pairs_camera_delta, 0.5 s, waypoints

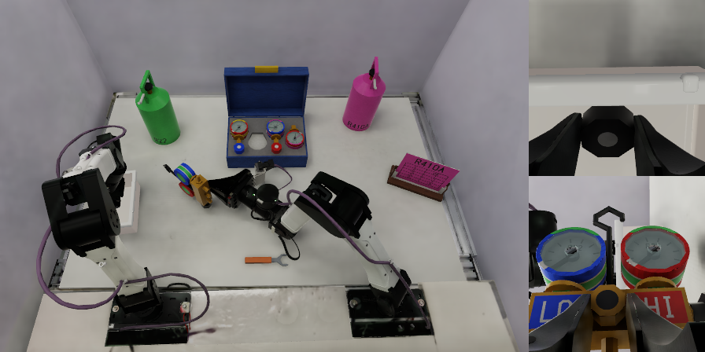R -149 26 983, -80 -52 31, 0 52 86, 22. L -458 75 1010, -55 49 68, -11 -85 52, 32. Camera 939, 0 -52 -85

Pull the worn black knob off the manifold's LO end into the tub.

R: position x=+0 y=+0 z=+2 rotation rx=-0.2 ry=+0.4 rz=-0.1 grip=-22 | L: position x=-4 y=+2 z=-2 rotation rx=-0.1 ry=-1.6 rz=+0.3 grip=-32
